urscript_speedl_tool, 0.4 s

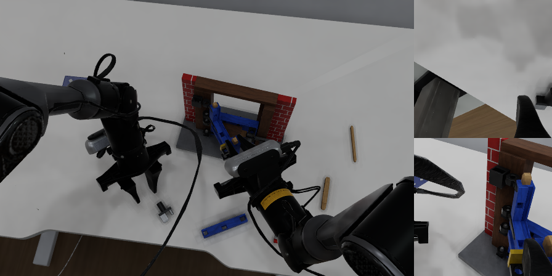R 51 729 299, -41 34 85, 90 0 44, 16. L -123 837 250, 13 90 -42, 81 15 57, 30. Camera 886, 0 92 40, 100 0 0

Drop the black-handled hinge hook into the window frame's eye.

speedl(in_tool([0.000, 0.000, 0.000, 0.00, 0.00, 0.00]), a=5) # right
rq_move(255) # right
speedl(in_tool([-0.002, 0.035, 0.009, -0.25, -0.48, 0.17]), a=5) # left
rq_move(176) # left
